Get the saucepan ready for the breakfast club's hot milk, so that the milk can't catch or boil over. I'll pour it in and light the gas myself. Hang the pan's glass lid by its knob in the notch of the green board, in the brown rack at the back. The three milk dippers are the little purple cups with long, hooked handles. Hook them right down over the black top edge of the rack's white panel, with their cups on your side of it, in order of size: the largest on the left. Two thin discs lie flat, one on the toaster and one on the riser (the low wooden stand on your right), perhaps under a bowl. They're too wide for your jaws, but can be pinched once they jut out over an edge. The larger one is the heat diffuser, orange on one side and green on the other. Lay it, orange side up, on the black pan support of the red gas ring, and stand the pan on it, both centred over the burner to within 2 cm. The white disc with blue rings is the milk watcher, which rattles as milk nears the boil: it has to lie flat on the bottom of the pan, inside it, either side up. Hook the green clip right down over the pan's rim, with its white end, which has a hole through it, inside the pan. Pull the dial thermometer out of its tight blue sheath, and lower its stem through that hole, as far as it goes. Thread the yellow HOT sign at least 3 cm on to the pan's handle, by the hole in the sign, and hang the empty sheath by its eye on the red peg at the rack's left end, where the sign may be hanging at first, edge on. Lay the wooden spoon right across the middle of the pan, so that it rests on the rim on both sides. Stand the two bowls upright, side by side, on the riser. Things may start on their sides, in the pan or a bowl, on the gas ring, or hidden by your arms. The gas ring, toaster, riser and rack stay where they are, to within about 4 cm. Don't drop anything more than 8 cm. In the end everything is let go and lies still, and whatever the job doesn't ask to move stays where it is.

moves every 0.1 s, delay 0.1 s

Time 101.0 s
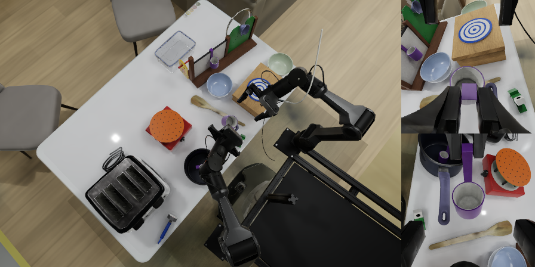C576 R547724329436571472431463562086 L530728310538553576569538439014

hold
R496506498499499501500
R492512496498498502500
R487519495497498503500
R484523495497497503500
R483524494497497503500
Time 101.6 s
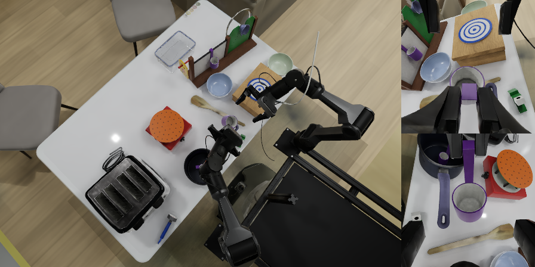C576 R545729329434569469431463562086 L530728310538553576569538439014

R483523494497497503500
R481522491498498502500
R480519489
R485513490
R488510491
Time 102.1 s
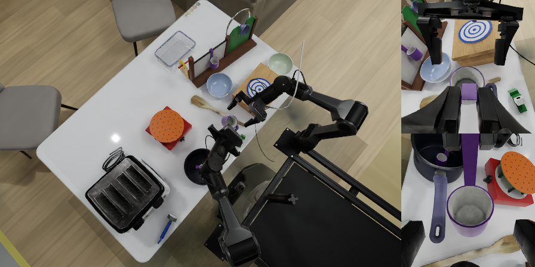C576 R538738326433566466431462562086 L530728310538553576569538439014

R490509491
R492508491
R493507492
R493505493
R494505493
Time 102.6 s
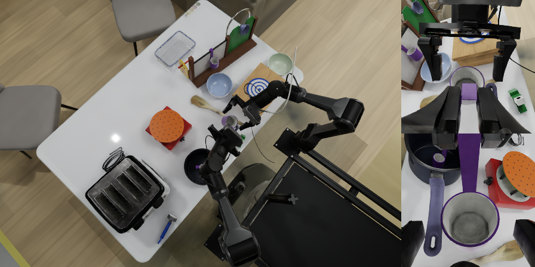C576 R533742324433566467431462562086 L530728310538553576569539439014

R494505493500498501500
R497503494
R499501495
R500500496
R500499496
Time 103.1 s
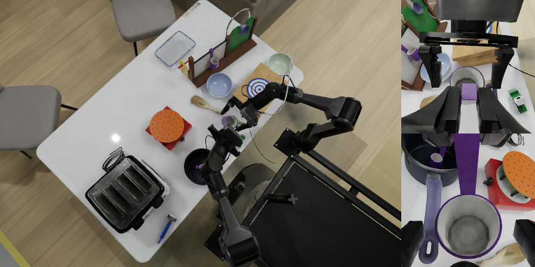C576 R532744324433566466432462562086 L530728310538553576569539439014

R500499496
R500499497
R500500498
R500500499500500499500
hold
R500500500
hold
R499500501
R499500501
R499500501
hold
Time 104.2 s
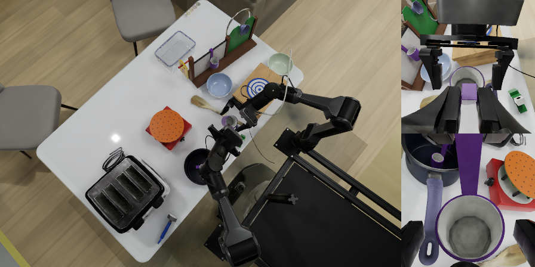C576 R531745323433566466431463562086 L530728310538553576569539439014

hold
hold
hold
hold
hold
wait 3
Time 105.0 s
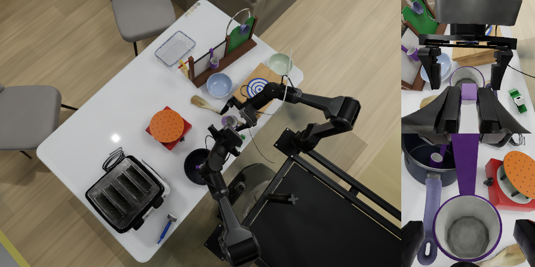C576 R531744324433566466431462562086 L530728310538553576569539439014

R501500500500500500460
R500500500500500500460
R500500500500500500460
R500500500500500500460
R500500500500500500460
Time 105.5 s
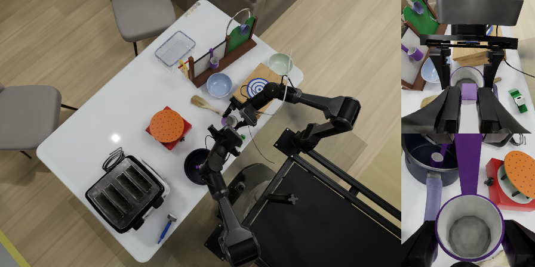C576 R531744324433566466431462562055 L530727310537553576569539439014

R500500500500500500460
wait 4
L501501500500501500523
L501501500500501500523
L501501500500500500518
hold
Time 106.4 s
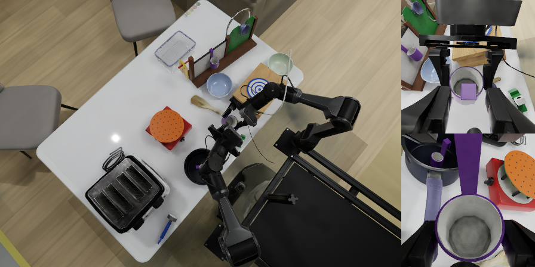C576 R531745324433566466431462562055 L530727310538553576569539438036

hold
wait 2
L495495493
L490489485
L486485478
L485485474
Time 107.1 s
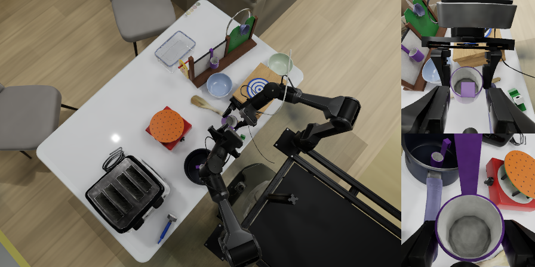C576 R531745324433566466431462562055 L529724307538552577569540440036

L481493469495497499500
L476500465491493498500
L481504474492494498500
R497497508498507498490 L479509474490489497500
R493494518497514495490 L476513471489484496500
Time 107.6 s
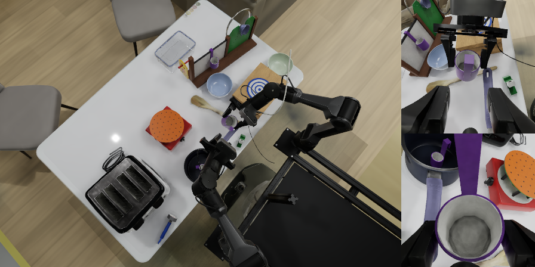C576 R531744324433567466431463563055 L522720296533555576573536442036

R493495517497513495490 L480512477490486496500
R492496521497516494490 L477513476491484496500
R492497524497519494490 L474514475490481495500
R491497529496523494490 L472516471490477495500
R490497531497524494490 L469516470490475495500
